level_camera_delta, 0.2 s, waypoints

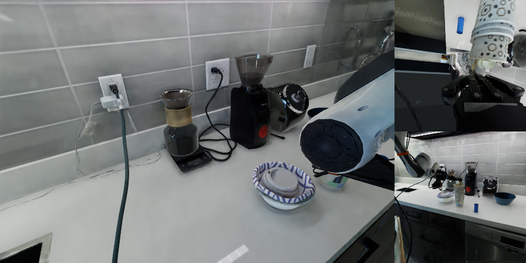R 400 211 420, 73 22 65, -68 13 72, 4. Camera 429, -3 47 88, 100 6 0

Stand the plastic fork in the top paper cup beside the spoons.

R498501502500500500497
